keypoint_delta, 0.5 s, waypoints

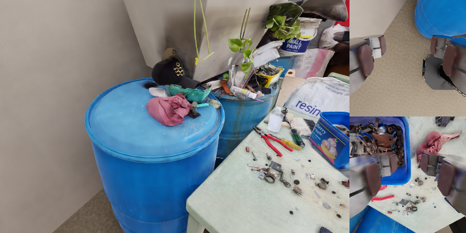R 714 405 432, 0 100 0, -6 0 -100, 59. L -511 307 212, 2 96 30, 100 -2 0, 102. Base. Camera 578, 0 56 83, 100 0 0

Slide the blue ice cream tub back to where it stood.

R500514500500500494501500507 L500500500500500500500500500 B500500500
